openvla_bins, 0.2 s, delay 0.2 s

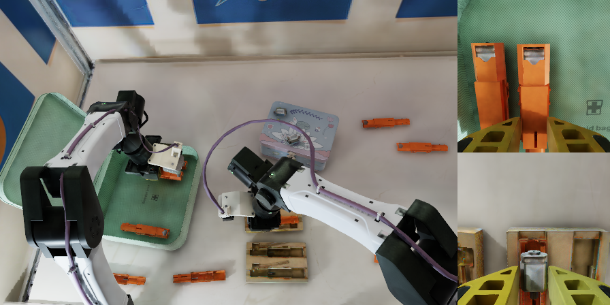R 65 154 830, -14 46 88, -2 -89 46, 19. L -181 45 914, 27 48 84, -19 88 -44, 18. Camera 856, -10 -45 -89

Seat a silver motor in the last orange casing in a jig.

128 128 128 128 128 128 34 128 128 128 128 128 128 11
